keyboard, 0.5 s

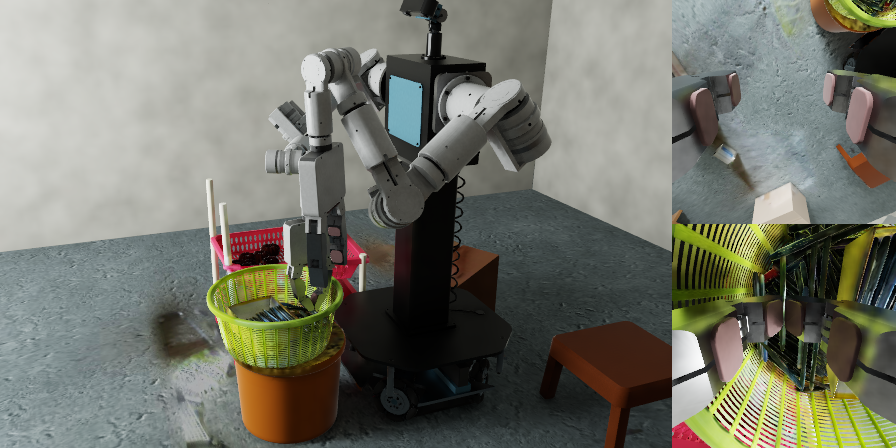R -73 897 1730, 0 100 0, -86 0 -51, 16. L -14 600 1335, 5 100 1, 40 -3 92, 102. Camera 1273, 0 34 94, 100 0 0

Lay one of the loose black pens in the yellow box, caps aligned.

R> a1 f17 w2 e1 x1
